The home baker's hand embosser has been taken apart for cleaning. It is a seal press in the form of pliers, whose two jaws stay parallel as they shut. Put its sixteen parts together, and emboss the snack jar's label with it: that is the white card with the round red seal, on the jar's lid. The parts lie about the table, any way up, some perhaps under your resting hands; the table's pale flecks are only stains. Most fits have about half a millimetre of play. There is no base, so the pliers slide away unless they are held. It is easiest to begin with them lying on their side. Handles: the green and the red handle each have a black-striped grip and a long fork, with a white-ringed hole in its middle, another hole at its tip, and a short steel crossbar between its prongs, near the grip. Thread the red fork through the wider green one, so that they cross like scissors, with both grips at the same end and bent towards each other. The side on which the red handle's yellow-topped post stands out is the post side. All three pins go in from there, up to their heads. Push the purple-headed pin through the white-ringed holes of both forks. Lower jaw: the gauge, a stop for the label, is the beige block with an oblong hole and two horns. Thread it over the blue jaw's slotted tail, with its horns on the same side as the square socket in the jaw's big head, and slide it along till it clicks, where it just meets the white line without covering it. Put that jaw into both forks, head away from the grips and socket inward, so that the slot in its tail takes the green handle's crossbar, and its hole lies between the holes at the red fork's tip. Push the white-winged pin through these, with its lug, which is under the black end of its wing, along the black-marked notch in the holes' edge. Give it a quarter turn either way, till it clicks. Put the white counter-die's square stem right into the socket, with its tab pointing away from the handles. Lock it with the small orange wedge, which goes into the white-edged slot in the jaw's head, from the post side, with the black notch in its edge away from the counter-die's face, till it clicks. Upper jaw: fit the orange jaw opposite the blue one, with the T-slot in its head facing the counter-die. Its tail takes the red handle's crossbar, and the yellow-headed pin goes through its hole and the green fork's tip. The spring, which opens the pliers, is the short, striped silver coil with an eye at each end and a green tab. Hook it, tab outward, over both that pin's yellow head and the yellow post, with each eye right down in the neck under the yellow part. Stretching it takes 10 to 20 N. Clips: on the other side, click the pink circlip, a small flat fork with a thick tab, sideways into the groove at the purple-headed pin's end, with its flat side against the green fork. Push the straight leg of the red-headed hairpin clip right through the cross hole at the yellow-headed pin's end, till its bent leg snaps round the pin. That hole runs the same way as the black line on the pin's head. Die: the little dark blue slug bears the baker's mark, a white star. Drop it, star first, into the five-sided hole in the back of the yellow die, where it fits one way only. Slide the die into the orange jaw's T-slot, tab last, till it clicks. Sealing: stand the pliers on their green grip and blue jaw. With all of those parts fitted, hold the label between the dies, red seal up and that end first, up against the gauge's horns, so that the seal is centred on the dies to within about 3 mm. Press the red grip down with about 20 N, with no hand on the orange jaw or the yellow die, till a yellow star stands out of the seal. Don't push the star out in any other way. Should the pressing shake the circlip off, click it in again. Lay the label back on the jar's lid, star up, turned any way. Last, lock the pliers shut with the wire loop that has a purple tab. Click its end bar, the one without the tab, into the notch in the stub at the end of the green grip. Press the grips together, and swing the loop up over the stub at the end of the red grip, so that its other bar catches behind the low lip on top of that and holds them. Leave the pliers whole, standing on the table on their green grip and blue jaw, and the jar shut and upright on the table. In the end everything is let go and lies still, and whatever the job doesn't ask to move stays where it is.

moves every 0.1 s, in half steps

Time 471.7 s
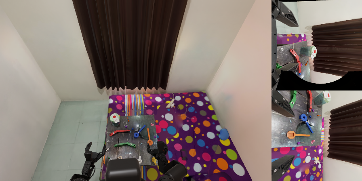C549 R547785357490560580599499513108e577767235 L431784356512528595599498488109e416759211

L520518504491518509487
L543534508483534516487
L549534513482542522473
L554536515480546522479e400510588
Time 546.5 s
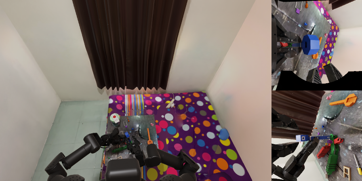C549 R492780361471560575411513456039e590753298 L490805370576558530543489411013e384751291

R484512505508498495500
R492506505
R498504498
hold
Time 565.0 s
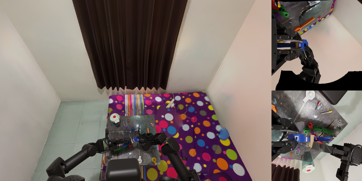C549 R511793365440576525456443569027e592762275 L496792364597504525518419444025e383753288

L504498502e508508495
hold
hold
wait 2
L506498503
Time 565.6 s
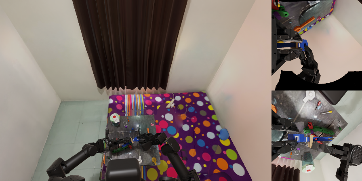C549 R511793365440576525456443569027e592762275 L496792364597504525518419444025e384754287

L511498505
L511498505
L504498504
hold
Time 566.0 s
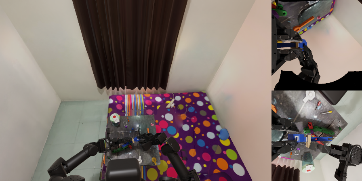C549 R511793365440576525456443569027e592762275 L497792365597504525518419444025e385755288

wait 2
L500500500500498500514
L500500500500498500511
L500500500500500498508
L500504498
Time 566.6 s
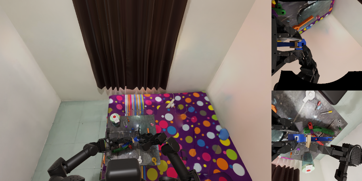C549 R511793365440576525456443569026e592762275 L497791365597503526517419444034e385755288

L500506498
L500504498
L500504498
R513524489482510500490 L475504490
R526548479466522497490 L448502483
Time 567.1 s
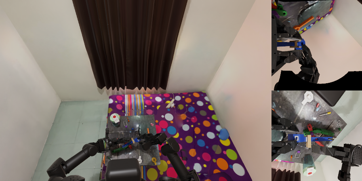C549 R513796363442579521459450576027e591762275 L494791364597503526517419444034e384754287

R534562473457530496490 L438506486501502506500
R531564469455530496490 L447510487505506510500
R529566467453530496490 L457516496511514515500
R531568469453530496490 L464524505518518522500
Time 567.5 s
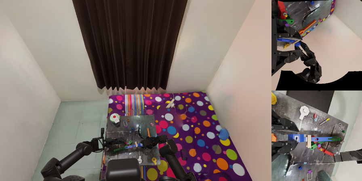C549 R520810357448585505478480596027e589765273 L484793362598509519519425437034e379749287

R528564473460526498490e501498508 L469528513523522530500
R524558480466524497490e505494514 L469532513525528534500
R517552492482514498490 L469532517527530534500
R504546498494504501490 L469534517527530536500
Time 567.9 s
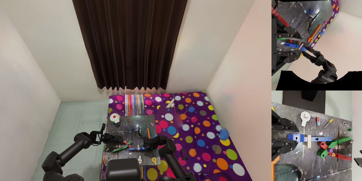C549 R525821353450586496491500600027e588765274 L479798364596527505520441422034e379745294

R498534500 L469534515527530536500
R498522498 L469532517527530536500
R498510500e507494505 L469534517527530536500
Re509492505 L471534515529530535500e513488527
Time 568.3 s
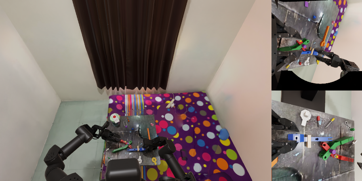C549 R524826353449586495491501600026e588765274 L471807368583556491512468406034e382740302

L471534515529530535500e512490523
L473532513527530534500
L473530513527530534500
L473530511525528532500
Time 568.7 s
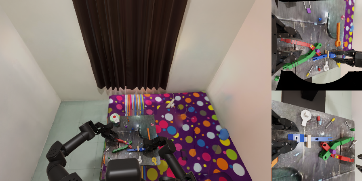C549 R524826353449586495491501600026e588765274 L464813371563577489496489401034e384737307

L479524508521524526500
L482522506516520523500
L488516503511514515500
L494512501507510509500
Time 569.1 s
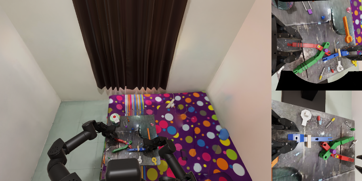C549 R524826353449586495491501600026e588764274 L461817373551586491484499401034e385735309

L496508498503504506500
L500504496
L498504498
L498504498
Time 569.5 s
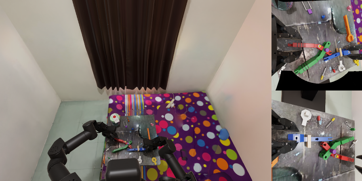C549 R524826353449586495491501600026e588764274 L461817373550586491483500401034e386735310

L498504498
L498504496
L498504496
L498506498
L498506498
L498506496
L498504496
L498504496
L498506498
L498506498
L498504496
L498504496
L498504498
L498506498
L498506498
L510530497500506500500
L522556496500510500500
L523558490498506502500
L517548488
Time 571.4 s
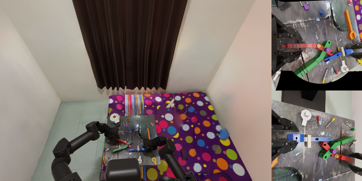C549 R524826353449586495491501600026e588764274 L466825373549586490479501402034e390738312

L511532493
L505524491
L502514496498500500466
L500510496498500500466
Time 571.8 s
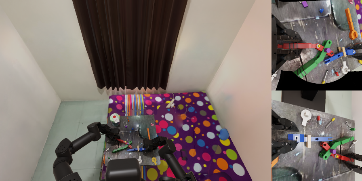C549 R524826353449586495491501600026e588764274 L467828373549586490479500402020e392740312

L498506496500500500477
L497506494500500500486
L497506494500500502486
L497506494498500502486
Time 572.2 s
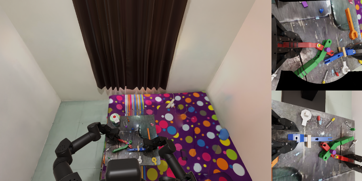C549 R524826353449586495491501600026e588764275 L467828373549586490479501402016e392740312

L497506494
L498506496
L498506496
L496506496
L496506496
L498506496
L498506496
L498506496
L498506496
L498506496
L498506496
L498506496
L498504496
L498504496
L498504496
L498504496
L498504496
L498504496
L498504496
L498504496
R501500506500500498490 L498504496
R499500510502502496490 L498504496
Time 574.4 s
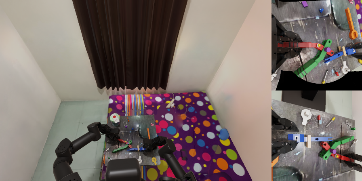C549 R525826354450586495492500600026e588764275 L467828373549586489478500402016e392740312

R497500512 L498504496
R495500513502502498490 L498504496
R497498512 L498504496
R496498504 L498504496
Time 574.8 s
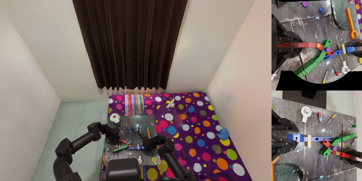C549 R524826356451587497493500600026e587765277 L467828373549586489478500402016e392740312

L498504496
L498504496
L498504496
L498504496
L498504496
L498504496
L498504496
L498504496
L498504496
L498504496
L498504496
L498504496
R495500509 L498504496
R492500517498502500490 L498504496
R483500514 L498504496
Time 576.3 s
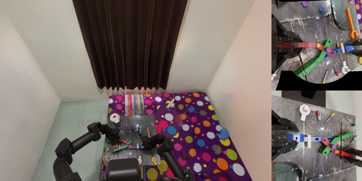C549 R523826358451587497494500600026e586765278 L467828373549586489478500402016e392740312

R478500506 L498504496
R478500498 L498504496
R488500499 L498504496
R490500499 L498504496
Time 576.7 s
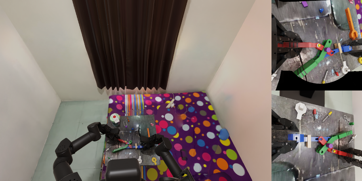C549 R519826358451587496494501600026e584766279 L467828373549586489478500402016e392740312

R488500499 L498504496
R486500499 L498504496
R486500499 L498504496
R486500499 L498504496
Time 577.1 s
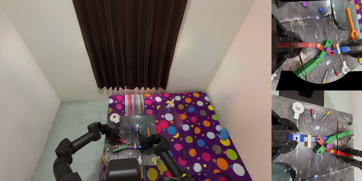C549 R517826358451587496494501600026e583767280 L467828373549586489478500402016e392740312

R492500501 L498504496
Re506496503 L498504496
L498504496
L498504496
